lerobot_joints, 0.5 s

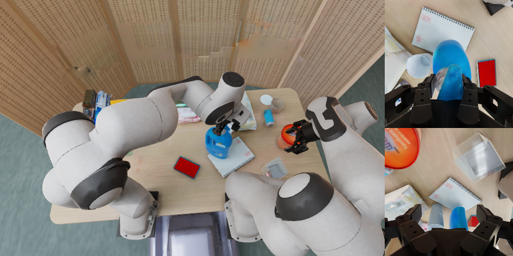R joints -12 -32 -38 -157 4 114 15, 247 -419 230, 7 46 -89, -97 25 5, 85. L joints -30 -11 -23 -136 -5 125 31, 284 -130 264, -1 1 -100, -82 57 1, 37. Camera -151 -23 1102, 46 2 -89, 2 -100 -1
{"right_j1.pos": -12.3, "right_j2.pos": -32.3, "right_j3.pos": -37.8, "right_j4.pos": -156.8, "right_j5.pos": 4.0, "right_j6.pos": 114.3, "right_j7.pos": 15.1, "right_grip.pos": 100, "left_j1.pos": -29.7, "left_j2.pos": -10.7, "left_j3.pos": -22.9, "left_j4.pos": -135.5, "left_j5.pos": -5.2, "left_j6.pos": 125.0, "left_j7.pos": 30.8, "left_grip.pos": 44}

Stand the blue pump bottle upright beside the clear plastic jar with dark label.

{"right_j1.pos": -12.3, "right_j2.pos": -32.3, "right_j3.pos": -37.8, "right_j4.pos": -156.8, "right_j5.pos": 4.0, "right_j6.pos": 114.3, "right_j7.pos": 15.1, "right_grip.pos": 100, "left_j1.pos": -32.4, "left_j2.pos": -6.2, "left_j3.pos": -29.0, "left_j4.pos": -130.2, "left_j5.pos": -3.9, "left_j6.pos": 124.7, "left_j7.pos": 14.0, "left_grip.pos": 0}
